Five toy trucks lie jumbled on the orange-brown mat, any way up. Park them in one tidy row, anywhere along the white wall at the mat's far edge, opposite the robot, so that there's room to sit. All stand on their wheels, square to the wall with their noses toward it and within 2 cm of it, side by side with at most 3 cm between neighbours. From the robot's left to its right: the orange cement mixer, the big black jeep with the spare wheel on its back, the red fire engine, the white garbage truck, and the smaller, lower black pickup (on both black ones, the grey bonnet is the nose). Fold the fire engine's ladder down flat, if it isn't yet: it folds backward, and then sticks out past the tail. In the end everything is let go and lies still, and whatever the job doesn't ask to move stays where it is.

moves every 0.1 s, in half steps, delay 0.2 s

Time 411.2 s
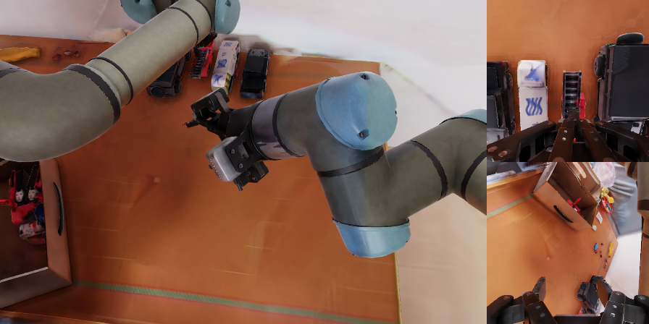C559 R474637343437568537456429556070 L457695453501600507401500516000

L500510500
L500512500
L500512500
L500512500
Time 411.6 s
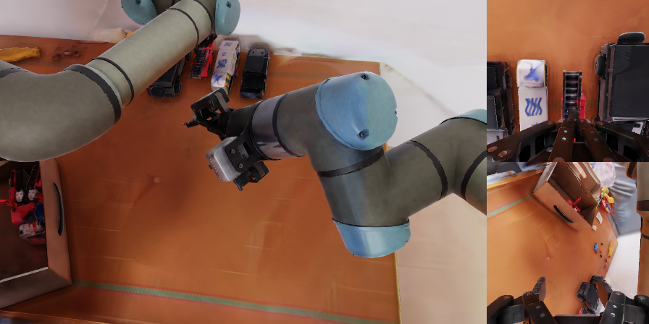C559 R474637343437568537456429556070 L457696453501600507401500516000

L500510500
L500510498
L500510498
L500510498
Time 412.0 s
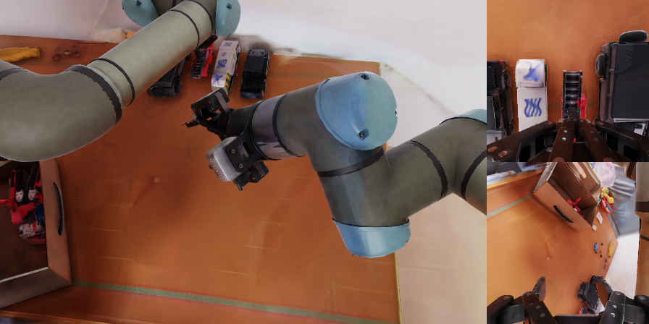C559 R474637343437568537456429556070 L457697453501600507401500516000

L500508500
L500508500
L500508500
L500508500
